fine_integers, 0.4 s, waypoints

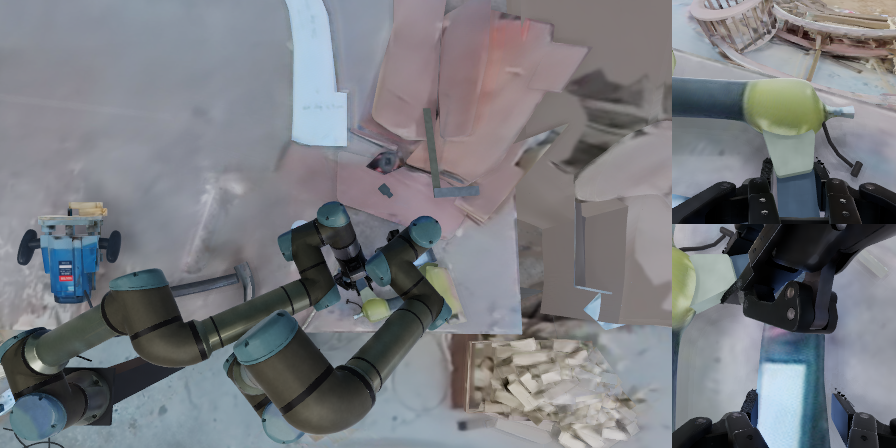R 403 -595 31, -15 12 -98, 94 31 -11, 61. L 319 -505 27, -61 -31 -73, -41 91 -4, 34. Camera 315 -424 1397, 14 0 -99, 1 -100 0
40320,-59536,3093,-17345,-23814,-106,6125,31914,-50510,2653,4824,-23583,2500,3444

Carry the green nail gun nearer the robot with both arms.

40275,-59355,3834,-17338,-23811,-138,2290,31908,-50576,2768,4818,-23603,2506,0
